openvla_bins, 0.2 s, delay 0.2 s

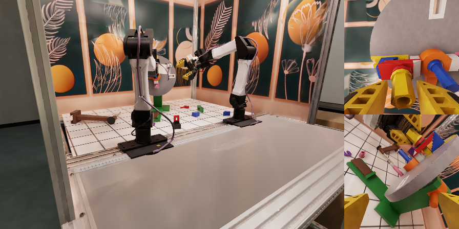R 58 -281 1223, -92 34 -18, -39 -79 47, 92. L -105 -286 1138, 1 -30 95, -4 95 30, 36. Camera 328, 0 -96 -26

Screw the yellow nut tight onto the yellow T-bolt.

128 128 128 128 128 128 255 128 127 128 126 151 53 102
